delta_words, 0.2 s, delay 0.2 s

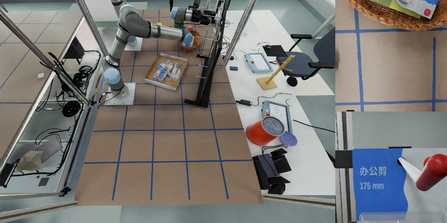R 341 516 1043, 96 -1 -28, -28 1 -96, 82. L 26 643 1484, 0 100 0, 1 0 -100, 87. Camera 997, -1 87 48, 100 1 0

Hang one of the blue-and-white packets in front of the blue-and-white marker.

R down 1 tipaway 0 open 6 L right 0
